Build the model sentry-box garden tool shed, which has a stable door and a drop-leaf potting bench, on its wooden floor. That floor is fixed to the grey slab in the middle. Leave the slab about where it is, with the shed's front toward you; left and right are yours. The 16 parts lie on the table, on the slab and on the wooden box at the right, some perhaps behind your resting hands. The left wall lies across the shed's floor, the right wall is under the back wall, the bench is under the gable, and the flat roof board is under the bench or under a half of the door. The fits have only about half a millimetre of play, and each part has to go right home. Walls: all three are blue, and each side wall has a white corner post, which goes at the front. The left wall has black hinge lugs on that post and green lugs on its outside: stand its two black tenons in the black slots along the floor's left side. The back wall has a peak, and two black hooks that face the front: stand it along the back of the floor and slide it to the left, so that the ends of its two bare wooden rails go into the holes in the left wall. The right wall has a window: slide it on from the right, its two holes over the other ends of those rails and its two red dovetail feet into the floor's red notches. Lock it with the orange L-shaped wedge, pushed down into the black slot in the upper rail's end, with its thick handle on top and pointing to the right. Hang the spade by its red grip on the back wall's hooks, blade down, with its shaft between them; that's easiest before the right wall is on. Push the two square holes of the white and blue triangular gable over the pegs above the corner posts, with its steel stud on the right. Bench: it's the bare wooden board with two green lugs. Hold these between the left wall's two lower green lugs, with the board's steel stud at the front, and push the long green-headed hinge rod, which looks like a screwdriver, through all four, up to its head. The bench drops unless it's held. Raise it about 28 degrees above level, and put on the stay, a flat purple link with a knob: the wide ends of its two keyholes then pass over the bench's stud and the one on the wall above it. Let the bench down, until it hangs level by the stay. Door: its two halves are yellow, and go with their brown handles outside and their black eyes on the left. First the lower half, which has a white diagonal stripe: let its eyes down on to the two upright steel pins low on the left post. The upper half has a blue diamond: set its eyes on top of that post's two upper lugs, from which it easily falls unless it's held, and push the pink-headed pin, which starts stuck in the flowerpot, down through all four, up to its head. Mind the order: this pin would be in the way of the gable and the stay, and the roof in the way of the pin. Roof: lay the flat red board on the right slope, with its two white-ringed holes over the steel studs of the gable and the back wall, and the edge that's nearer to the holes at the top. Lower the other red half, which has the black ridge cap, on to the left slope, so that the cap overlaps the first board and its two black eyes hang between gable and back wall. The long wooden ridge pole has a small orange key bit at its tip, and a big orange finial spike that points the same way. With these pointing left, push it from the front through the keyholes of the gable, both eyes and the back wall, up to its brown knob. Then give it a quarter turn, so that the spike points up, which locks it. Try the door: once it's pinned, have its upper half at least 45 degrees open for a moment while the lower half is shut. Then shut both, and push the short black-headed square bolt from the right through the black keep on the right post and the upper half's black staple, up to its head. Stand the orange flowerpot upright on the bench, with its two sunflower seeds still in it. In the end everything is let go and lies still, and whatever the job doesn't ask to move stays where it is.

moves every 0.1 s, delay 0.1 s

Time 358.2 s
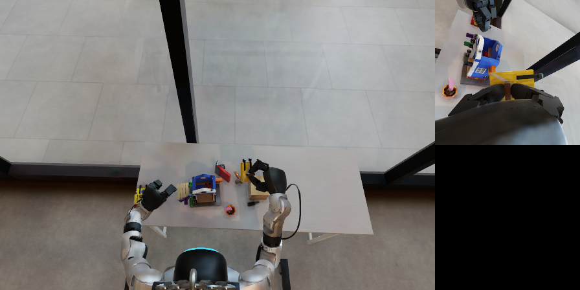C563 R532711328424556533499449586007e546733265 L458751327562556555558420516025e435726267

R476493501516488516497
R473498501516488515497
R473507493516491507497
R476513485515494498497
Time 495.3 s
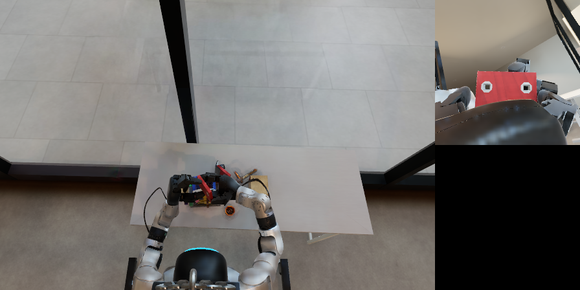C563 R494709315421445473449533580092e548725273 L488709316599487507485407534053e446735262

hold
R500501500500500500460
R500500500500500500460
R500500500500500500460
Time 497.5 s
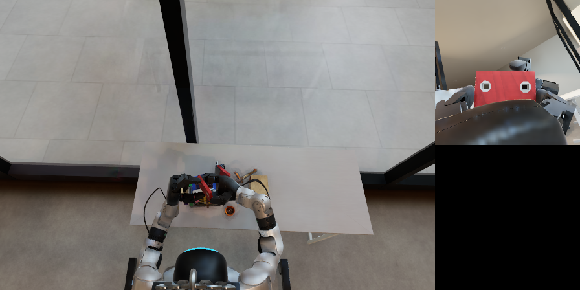C563 R493710315421444473449533579083e548725273 L487709316599486507484407534062e446735262

hold
hold
L497500500
L493501499
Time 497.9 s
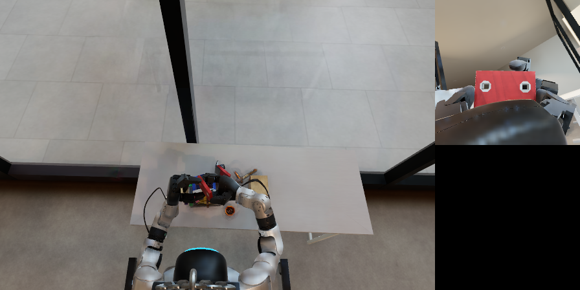C563 R493710315421445473449533580083e548725273 L487709316599487507485407534063e446735262

L489501499
L487501498
L488501499
L489501499500500498500
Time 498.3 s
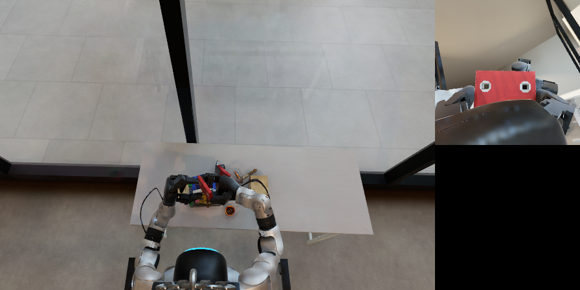C563 R494710315421445473449533580083e548725273 L485709316599488507486407534063e444735262

L490501500
L489502500
L489502500
L491502500
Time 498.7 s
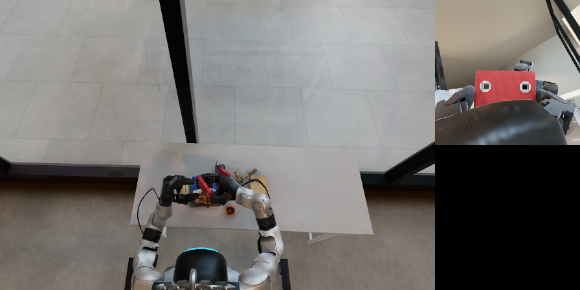C563 R494710315421445473449533580083e548725273 L482710315599487507485407533063e443734261

L494501501
L497501501
L498501501
L498500501
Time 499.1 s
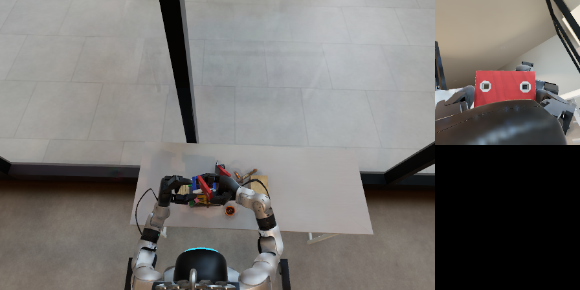C563 R494710315421445473449533580083e548725273 L480710315599487507485407533063e442734261

L498500501
L498500501
hold
hold
hold
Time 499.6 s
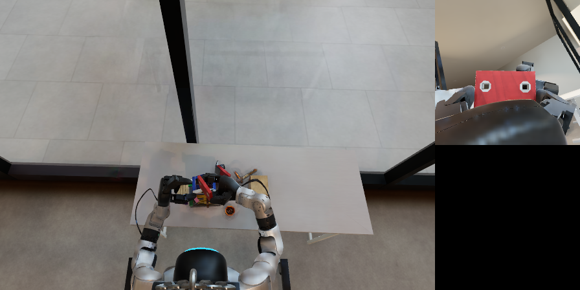C563 R494710315421445473449533580083e549725273 L480710315599486507485407534063e441734261

hold
R509503504503503493490 L494497498500498503500
R519507507506505486490 L488494496501495507500
R523511510509507481490 L481488494503492511500
R520513510509506480490 L479483493504491513500
R517515511510506480490 L476482493504490515500
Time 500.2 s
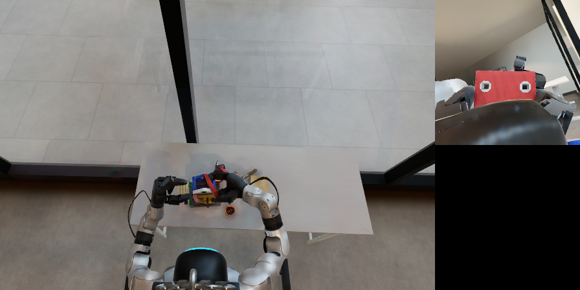C563 R500712318412460475460534585083e553721273 L475708314599496514492406533063e437733258

R516515512511506480490 L475481493504489516500
R514516512512506481490 L473481494504488516500
R513516512512506481490 L473481494505488516500
R511517513513506481490 L482486496504492510500
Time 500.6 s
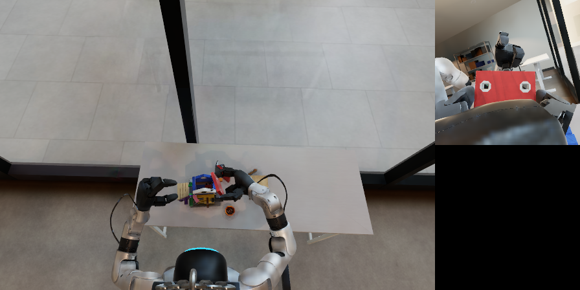C563 R505717321404485478474531591083e556718273 L466703312595515526507405529063e429729253

R510516514514507481490 L491491498503496504500
R508517514515507481490 L497496500
R506517514515506481490 L498498500
R502519514515505481490 L498498500
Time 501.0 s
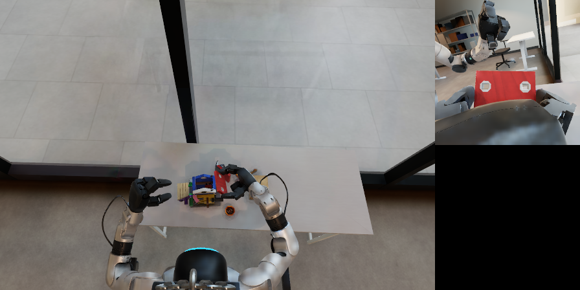C563 R507722325402509483485522596083e557717273 L463701312593520531512405527063e426727251

R499520514515505481490 L498498500
R499513510511504487490
R496511508510502490490
R495509508509502491490
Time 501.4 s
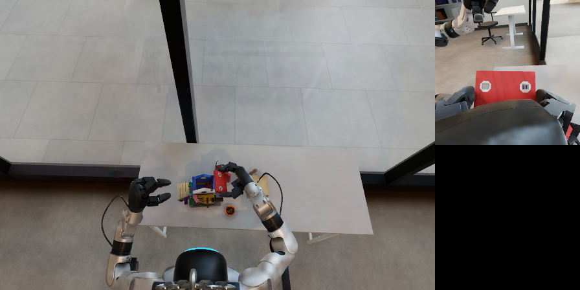C563 R507728328405530489492510599083e556717273 L462700312593520532511404527063e426727251

R493510507509502491490
R496508507507502492490
R496506505505501495490
R496505504504501497490
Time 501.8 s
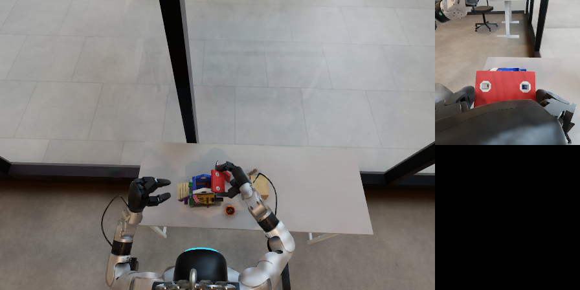C563 R504732329408539493493503600083e555718274 L462700312593520532511404527063e426727251

R496506504503502498490
R497506504503502498490
R498506503502502498490
R500504503
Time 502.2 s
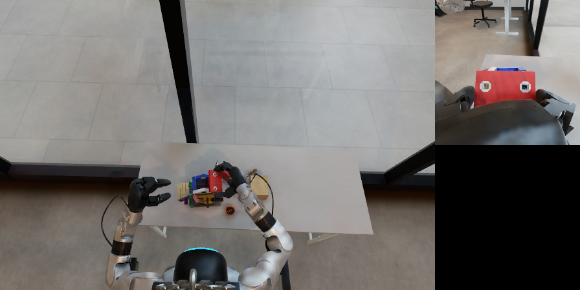C563 R502733330409541494493500600083e553719275 L462700312593520532512404527063e426727251

R502503503
R503502503
R503502503
R502502502
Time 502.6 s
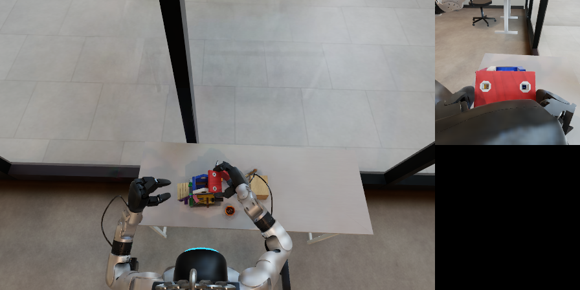C563 R502734330409542494494500600083e553719275 L462700312593520532512404527063e426727251

R502501502
hold
hold
hold
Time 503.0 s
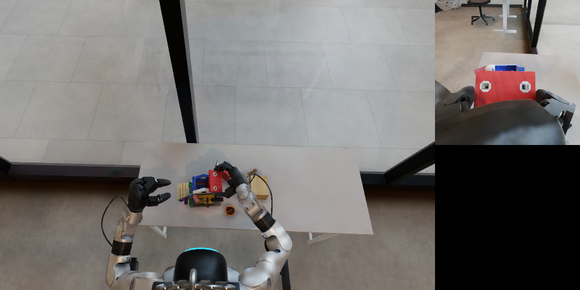C563 R502734330410542495495499600083e553719275 L462700312593520532512404527063e426727251

hold
hold
R500500499500499500490
R500500498500498501490
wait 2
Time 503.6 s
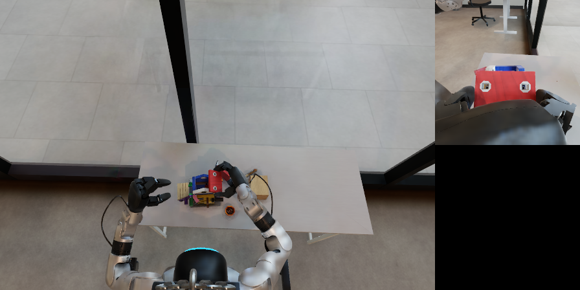C563 R502734330409542494494499600083e553719274 L462700312593520532512404527063e426727251

R501501500
hold
R500502500
R498503500
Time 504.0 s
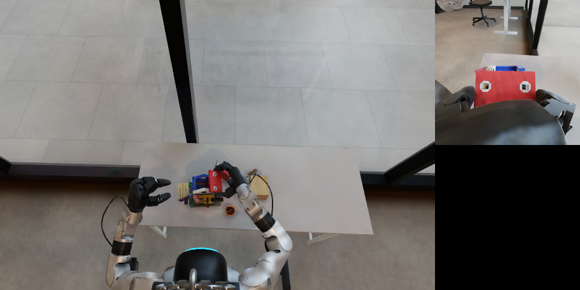C563 R502734330409541494493499600083e553720274 L462700312593520532512404527063e426727251

R497505499
R496506499
R495506499
R495505500
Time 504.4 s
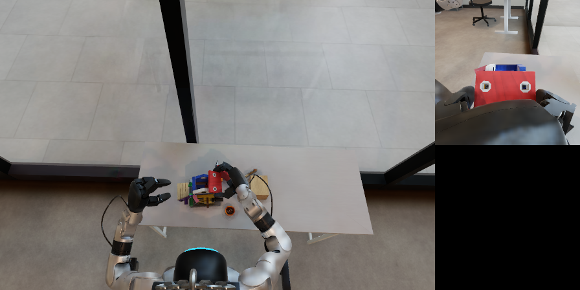C563 R502735330409542494493499600083e553720274 L462700312593520532512404527063e426727251

R495506499
R495506499
R495506499
R496505499
